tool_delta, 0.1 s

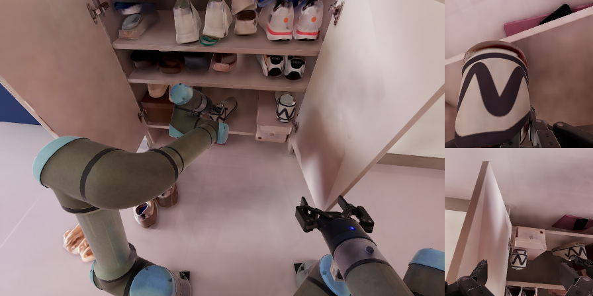R 238 500 229, 7 51 86, -100 6 4, 88. L -55 656 780, 34 73 59, -87 1 50, 11. Camera 746, -3 78 63, 100 3 0

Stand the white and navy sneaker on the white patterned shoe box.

L508487488498496500489
